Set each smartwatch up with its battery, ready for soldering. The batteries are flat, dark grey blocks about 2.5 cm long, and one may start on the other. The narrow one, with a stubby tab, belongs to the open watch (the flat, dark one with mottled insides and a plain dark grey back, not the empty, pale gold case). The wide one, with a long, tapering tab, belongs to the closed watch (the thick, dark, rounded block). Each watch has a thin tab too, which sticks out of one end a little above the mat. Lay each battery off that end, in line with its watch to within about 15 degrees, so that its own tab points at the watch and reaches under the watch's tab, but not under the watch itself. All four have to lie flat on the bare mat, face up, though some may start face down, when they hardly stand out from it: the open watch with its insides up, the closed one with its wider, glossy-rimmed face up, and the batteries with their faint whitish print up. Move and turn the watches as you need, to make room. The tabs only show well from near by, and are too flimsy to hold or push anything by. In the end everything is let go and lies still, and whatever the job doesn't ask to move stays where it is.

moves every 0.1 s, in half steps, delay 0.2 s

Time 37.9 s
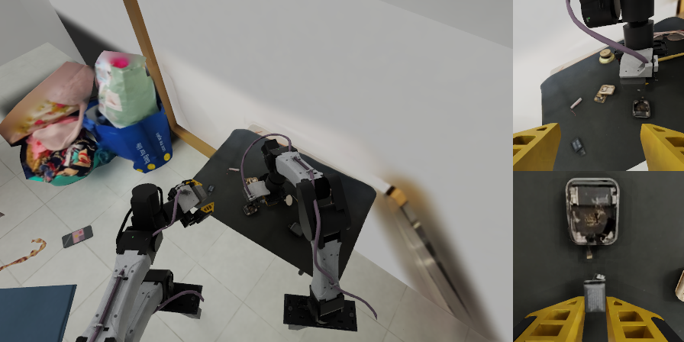C558 R518725360481598492458499591014 L472683344568536564559526423059

R500526481494504499500
R499530479494504499500
R495526477494504499500
R493522474494504499500
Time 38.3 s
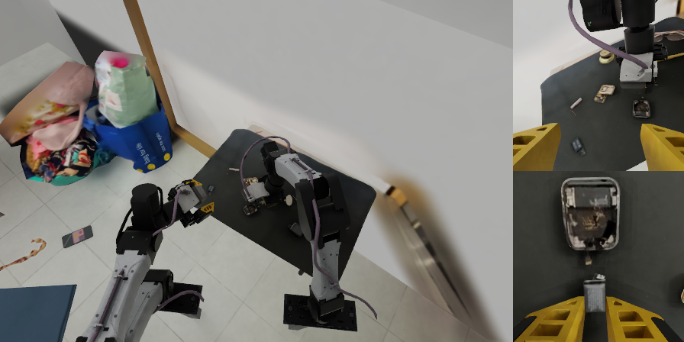C558 R517727359481598492459499591014 L472683344568536564559526423059

R495518477494504499500
R500514481494504499500
R504512483494504499500
R505512485
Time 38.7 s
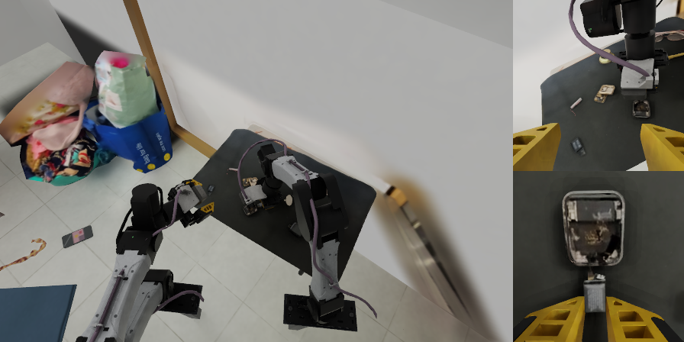C558 R515728358481598492459500591014 L472683344568536564559526423059

R505512485
R505512485
R505512485
R502508492
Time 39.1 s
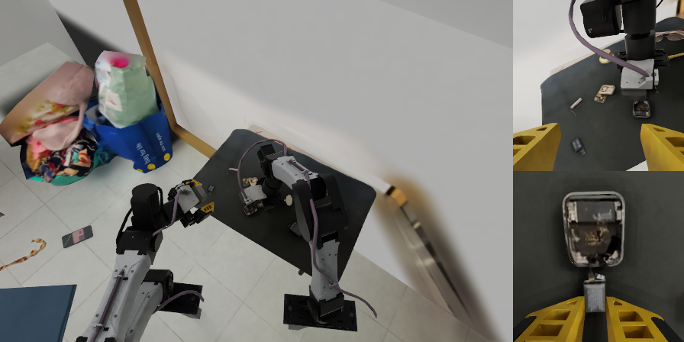C558 R516729357482598491460501592014 L472683344568536564559526423059

R501504497
hold
hold
R499502498500500500526
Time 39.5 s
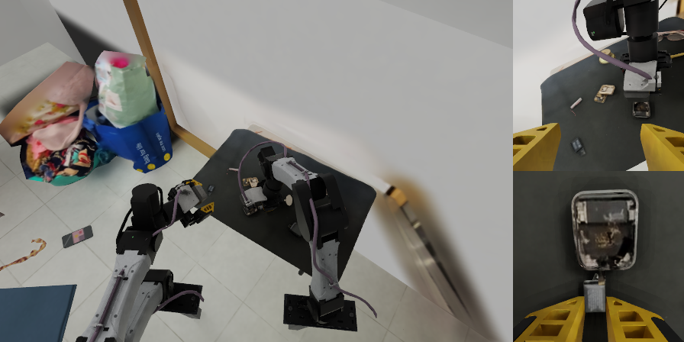C558 R516730356482598490460502592014 L472683344568536564559526423059

R499500498500500500526
R500500500500500500515
hold
hold
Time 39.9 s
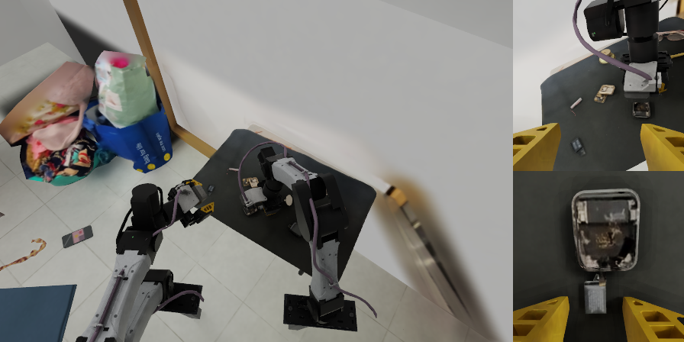C558 R516730356482598490461502592039 L472683344568536564559526423059

hold
R498482501504500502500 L500510507490496499500
R498468501509500504500 L500518514480492499500
R498446501515500505500 L497530525468486502500
R499422503520500509500 L493536530461482501500
R516404506521516508500 L490538537458478505500
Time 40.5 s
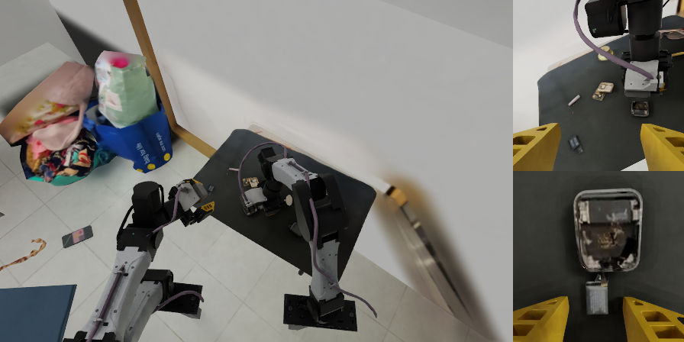C558 R517729355482598490461502592039 L472685346567542562560519422059

R533400503518532505500 L489540538457476506500
R531426499512530504500 L491524527473482506500
R541434497507536503500 L489526528474480507500
R548436490504542502500 L489530528468480509500
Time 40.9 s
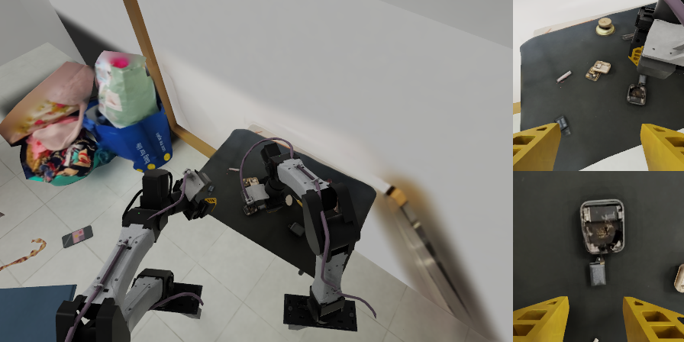C558 R518717355478598501469492595039 L472691351560557556566502425059

R557426489507550503500 L489538535462476510476
R558418491509554504500 L488540536461474513476
R557420489509556504500 L488542536461474518489
R557426489508556505500 L487542539462474519500
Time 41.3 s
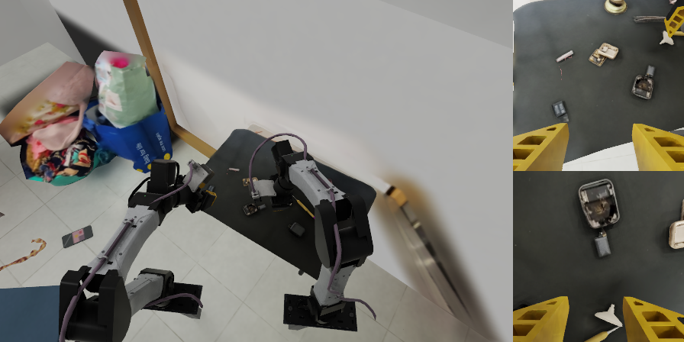C558 R525709353478597506490491599039 L471696355553571547573491432036

R559430488505556504500 L485542540464474521500
R558430487505558504500 L484544539465474523500
R556430488508558505500 L484544539464474525500
R556428488509556506500 L484544539465474527500
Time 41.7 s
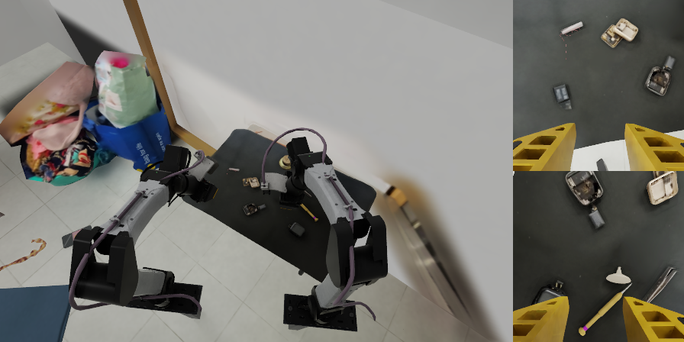C558 R533700351478597513517491598039 L470703361541585534581485443036

R558428487509556506500 L484546539466474529500
R557430489509556506500 L484548539467476530500
R554428492510556505500 L483558537469476534500
R555422493512556507500 L483566540470478536500
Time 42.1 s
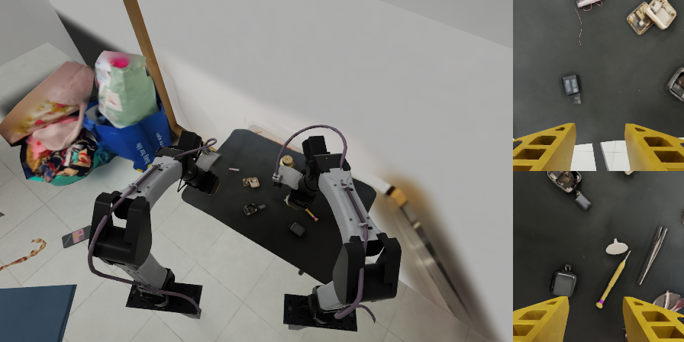C558 R541692348480596519543491590039 L469709367526595518588485455036

R554416496516556506521 L480576536472478537500
R555410500518556505521 L480580536473480539500
R554410496518556505510 L483556522483484530500
R554412496517556508500 L486532511493490519500
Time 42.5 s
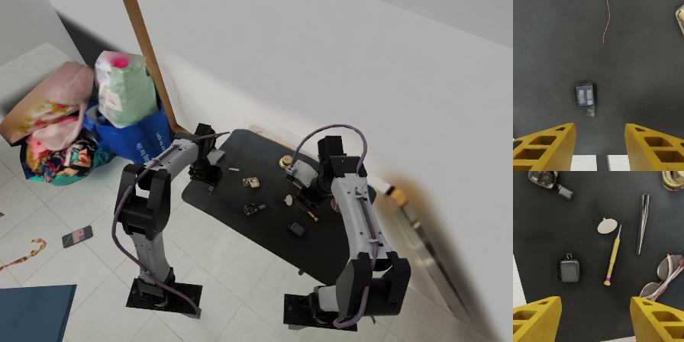C558 R548684346483595525566492575060 L469720374509600502593492465036

R555414493517556508500 L488510503499494513500
R555414493517556508500 L489506502501496509500
R554414492519556507500 L491510496498496508500
R554414492518556505500 L493510493497498507500
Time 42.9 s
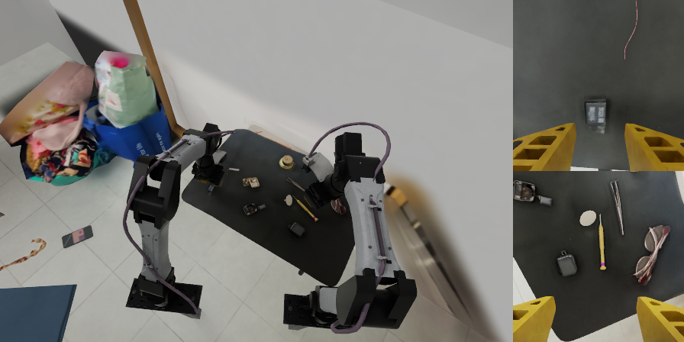C558 R555676344487594531584494554060 L468723376503600500595497468036

R555416489518556505500 L494510494496498505500
R555416489519556507500 L497510495
R540434489517540504500 L497508495
R536436489517536504500
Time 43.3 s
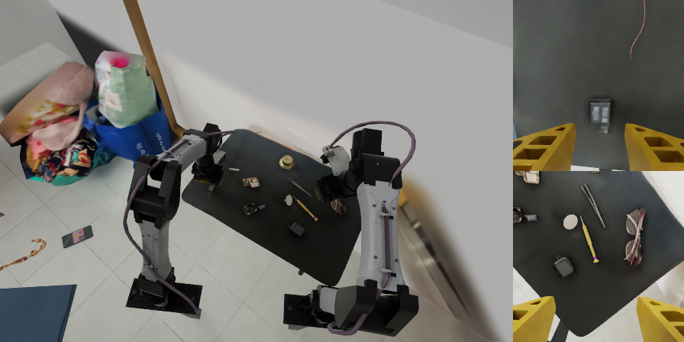C558 R563667343492592537596496529060 L467724375501600499595499470036

R535438487515534502500
R537434488515536502500
R529444489514526500500
R526450488513524499500
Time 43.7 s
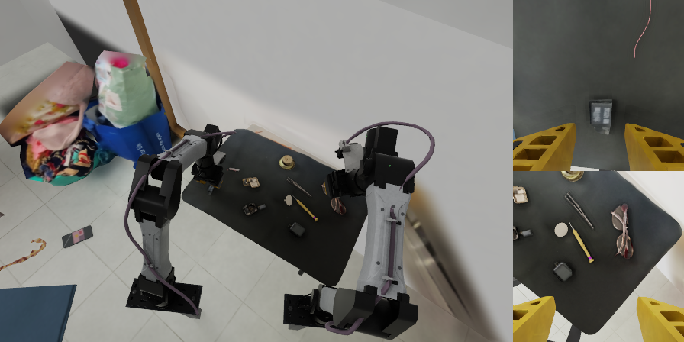C558 R567662342496591541599499512060 L467724375500600499595500470036

R523454488513522499500
R524452489513522499500
R524450489512520497500
R523452488512518497500
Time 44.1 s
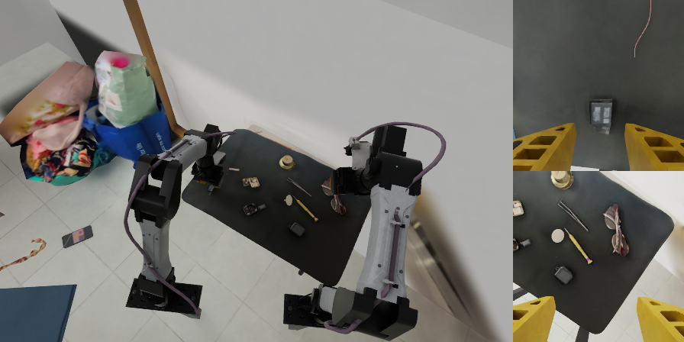C558 R570659342498590543600501502060 L467724375500600499595500470036

R524454489512518497500
R524458489512518497500
R518462491511514495500
R513466491510510496500
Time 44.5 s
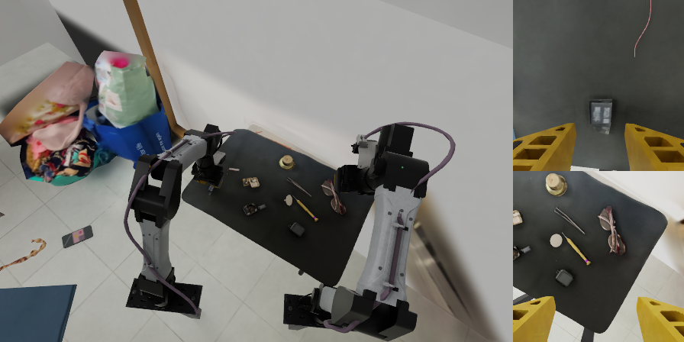C558 R572657341500590544600503496060 L467724375500600499595500470036

R512468490508508495500
R512468492508506495500
R512470492508506495500
R512470492510506494500
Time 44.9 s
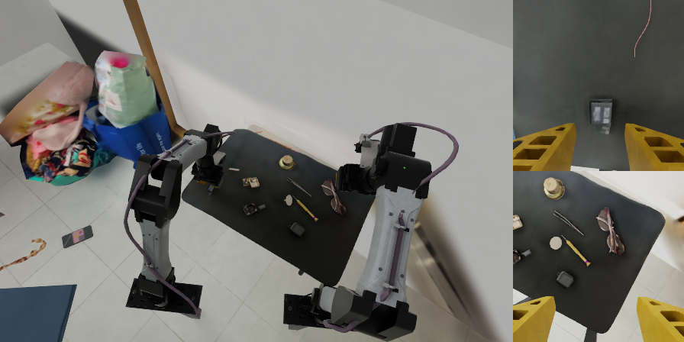C558 R572656341500589545600503493060 L467724375500600499595500470036

R509478492508504495500
R506482494507502496500
R503488498
R502494499
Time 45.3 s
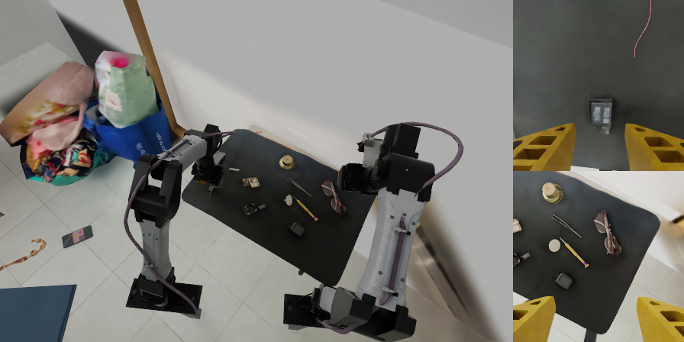C558 R573653340502588548600502492060 L467724375500600499595500470036

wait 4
L500510500
L502518499
L500524496
L501522497
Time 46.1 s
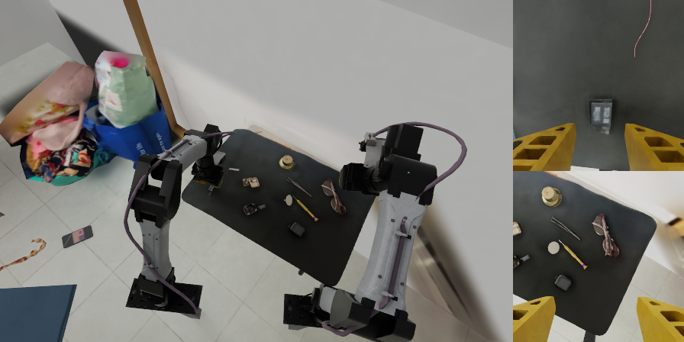C558 R573652340503587548600501491060 L467724375500600498595500470036

L502522499
L500524500
L500528500500502500500
L501532497
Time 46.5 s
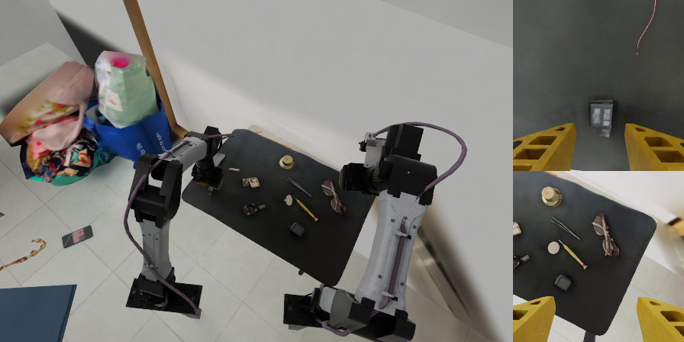C558 R573652340503587548600501491060 L467726374500600499595500470036

L500530496
L500524496
L501520497
L502518499
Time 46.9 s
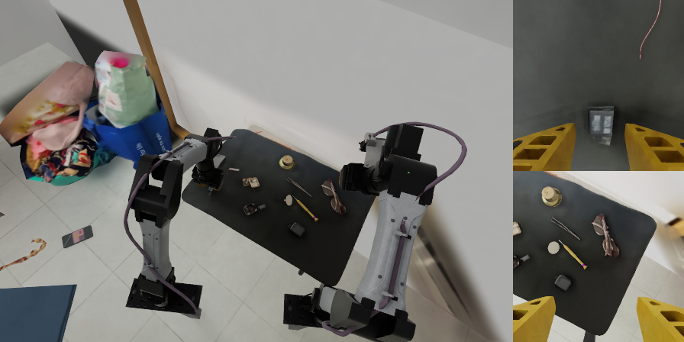C558 R573652340503587548600501491060 L466728374500600499595500470036

L500518500
L500518500
L501514497
L501508497
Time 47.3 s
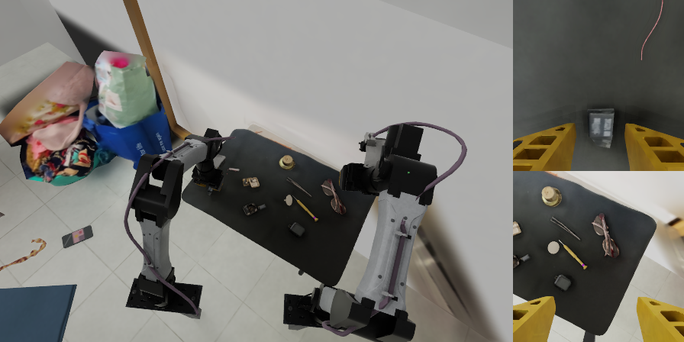C558 R573652340503587548600501491060 L466729374500600499595500470036

hold
hold
hold
L500500500500500500476
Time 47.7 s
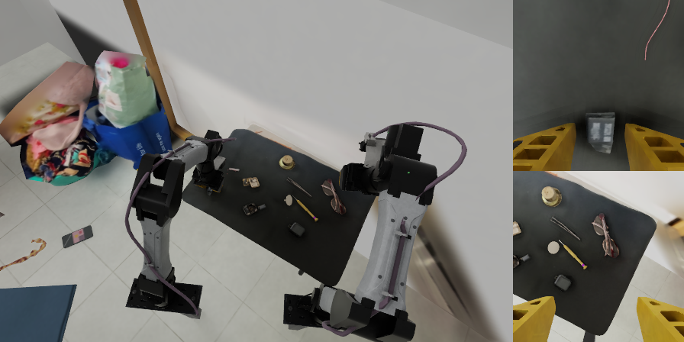C558 R573652340503587548600501491060 L466730374500600498595500469036

L500500500500500500476
L500500500500500500489
L500500500500500500494
L500500500500500500494
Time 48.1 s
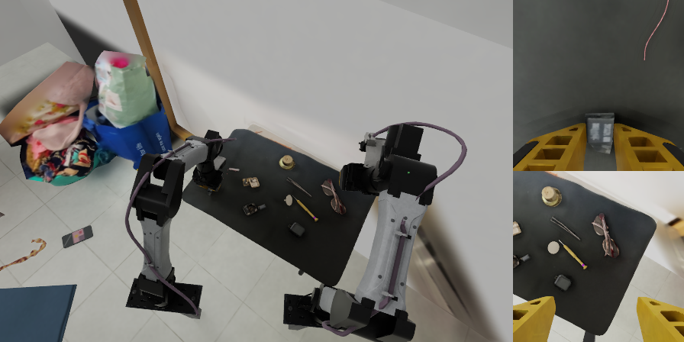C558 R573652340503587548600501491060 L466730374500600498595500469019

L500500500500500500494
R526502488497500499500 L500484500504500500504
R554502477494502499500 L501470502509500499500
R571502466493500500500 L501454502512500497500
R569500470495494503500 L503438501514500496500
R563502479498490504500 L503426508518500495500
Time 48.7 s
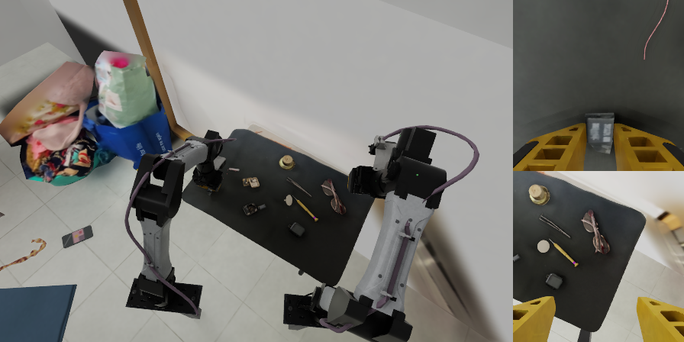C558 R582652336508588546599499485060 L466730373500600499595500469019

R560504483499486506500 L526420495516490495500
R559504481502486506500 L548422479511482495500
R562504482503486505500 L562426467506474494500
R560504483505484504500 L568442466504466495500
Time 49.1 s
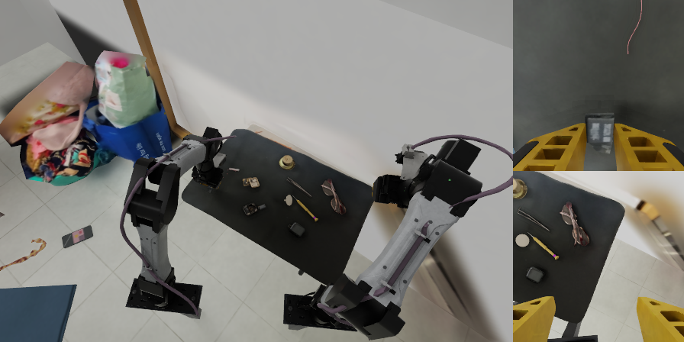C558 R596652329509589545599499483060 L470722372502600504595500470019

R560502483506482506500 L568454469506460494500
R560502483508482505500 L573462470506458494500
R539502494508484505500 L549462480506464494500
R512502507508484505500 L548464479506464494500
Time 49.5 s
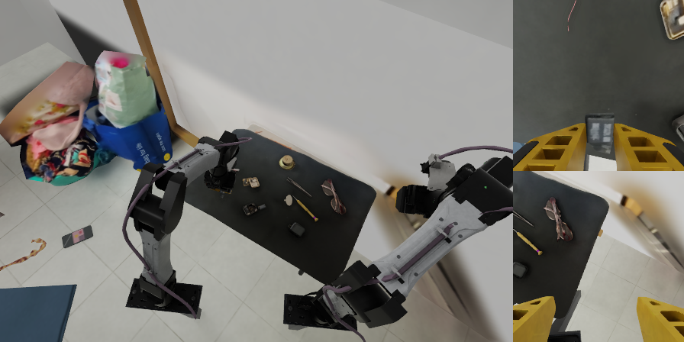C558 R608652324508589545599499485060 L482719365502600502598499481019

R494500513506488506500 L558464475506462494500
R494500513504492507500 L569464467504458495500
R495502510503494508500 L553464478504468495500
R495504510503496508500 L554464484506464494500
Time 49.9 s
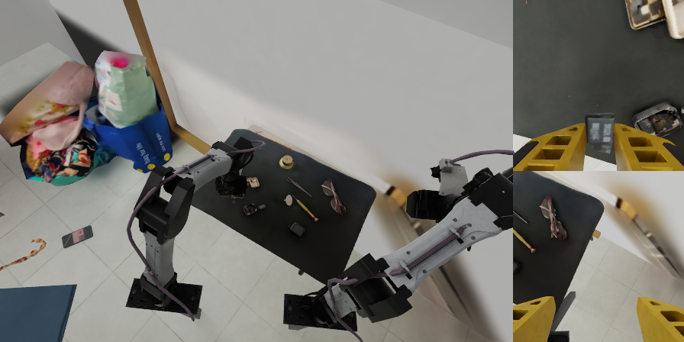C558 R610652323506588547599499490060 L493719358501600501600499495019

R496506509502498506500 L561464485506462494500
R499502506 L576466478506458494500
R498502504 L559472484504466495500
L556480483502464496500
